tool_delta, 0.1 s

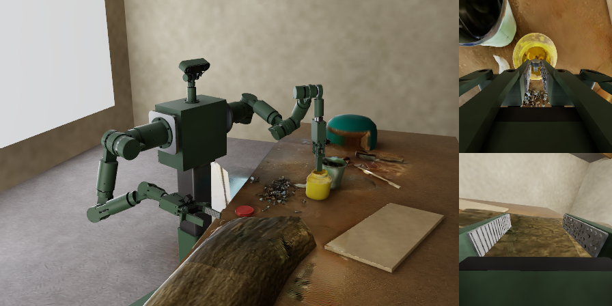R -59 710 1270, 80 7 -60, -58 -14 -80, 85. L 401 699 1733, 5 100 -7, 9 -8 -99, 17. Base. Camera 841, 0 34 94, 100 0 0

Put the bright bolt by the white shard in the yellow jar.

R500500500 L500500512500500500483 B500500500
